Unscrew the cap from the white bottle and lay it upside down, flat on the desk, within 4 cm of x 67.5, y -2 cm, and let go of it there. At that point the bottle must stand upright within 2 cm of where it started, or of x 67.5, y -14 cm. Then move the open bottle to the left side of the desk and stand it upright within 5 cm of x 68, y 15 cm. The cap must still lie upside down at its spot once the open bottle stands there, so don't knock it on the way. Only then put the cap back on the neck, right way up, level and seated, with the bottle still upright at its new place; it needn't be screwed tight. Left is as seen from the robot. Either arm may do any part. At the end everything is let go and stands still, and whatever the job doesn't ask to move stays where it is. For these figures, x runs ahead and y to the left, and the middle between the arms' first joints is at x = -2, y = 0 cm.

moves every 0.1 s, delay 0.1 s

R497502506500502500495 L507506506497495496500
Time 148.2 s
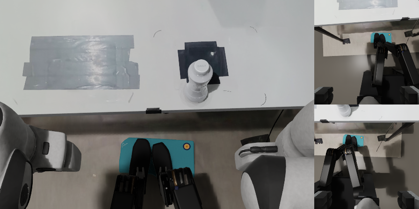C568 R563704301499600498600502504079e568650182 L441704301500600501600500498078e441650180

R494503513500503500495 L515511512495490492500
R489506523500506500500 L526520521491483486500
R485509532499508500500 L533526530488479482500
R481512540498510500500 L537531538486476481500
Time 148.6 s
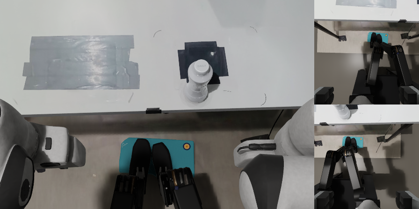C568 R561704304499600500600501500076e567649185 L446707303510599498599490511078e441648184

R478514545498510501500 L538532542484475480500
R477515548498511501500 L539533543484474480500
R478515549498511501500 L539532542484474479500
R478514549498512501500 L539531541484474479500
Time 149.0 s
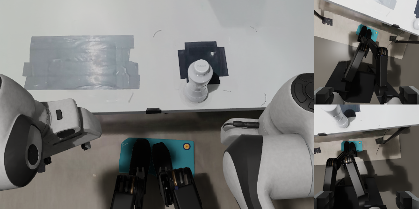C568 R555707315500600501600500491076e566645195 L457716313532594490589473537078e441644199

R479513548498512502500 L539530540485474479500
R479513548498512502500 L539529539485474480500
R479513548498512502500 L539529539485474480500
R479513548498512502500 L539529539485475480500
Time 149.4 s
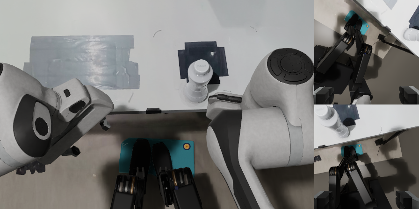C568 R550710327501600501598499480076e564642209 L468724323555583490569462562078e441642214

R479514548498511502500 L538530539485475479500
R479514548498511502500 L538530539485475479500
R480514548499512501500 L537531540484474480500
R480514549499512501500 L537532540484474480500
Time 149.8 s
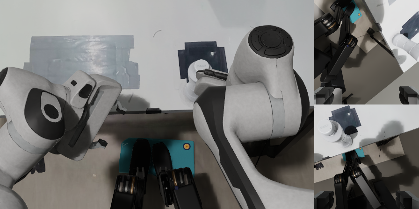C568 R543713339500600500595500469076e563642222 L479732333574567496542459581078e442642228

R480514549499512500500 L537532540484475480500
R481514549499511500500 L538532540485475480500
R482515549499511499500 L538532540485475481500
R483515549499511499500 L538532540484475481500
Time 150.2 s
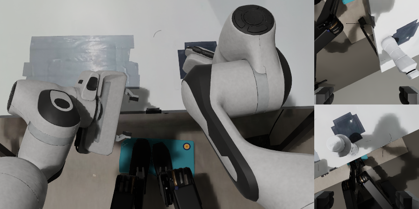C568 R537716351498600500591502458076e562643235 L489740343586550509510465593078e444645241

R483515549499511498500 L539532540484475481500
R483514546499510498500 L538533540484475481500
R483513543499509498500 L538533540485475481500
R484512537499507498500 L536532538485477481500
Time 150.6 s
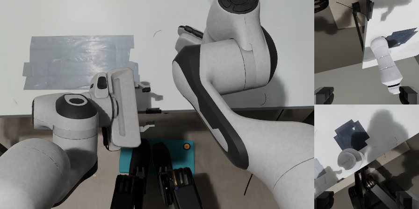C568 R532719363498600500586502449076e562647247 L500748353590534527479480596078e447650252

R486510531499506498500 L534531537486478482500
R489508525499505498500 L528527532489482485500
R491507521498505498500 L523523528491485488500
R494505514498504498500 L515516520494490493500
